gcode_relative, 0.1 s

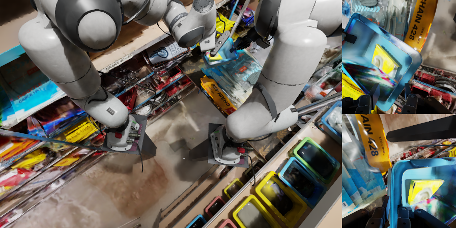R 527 -307 170, -17 56 -81, -36 73 58, 17. L 442 -132 239, 32 -25 -91, -76 52 -40, 45. Camera -189 5 887, 33 3 -94, 12 -99 1

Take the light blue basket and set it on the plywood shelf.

T1 G91 G1 X0.0 Y0.0 Z0.0 A0.0 B0.0 C0.0 S0.0
T2 G91 G1 X-1.0 Y2.1 Z-3.4 A0.7 B-1.7 C-3.9 S38.0
